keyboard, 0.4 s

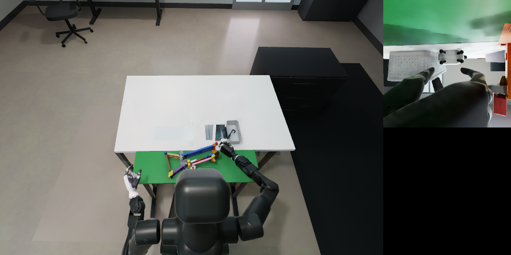R 252 1213 679, 11 34 93, -99 -1 12, 43, tips 2 84 168, 2 144 186, -10 96 122, -27 101 119, -48 106 117. L -322 1081 434, 46 -41 79, -86 3 51, 53, tips -5 91 166, -4 160 173, 7 110 114, 24 113 115, 42 111 114. Camera 1249, 1 83 56, 100 -1 0

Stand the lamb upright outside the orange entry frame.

R> d1 r1 z6 L> z3
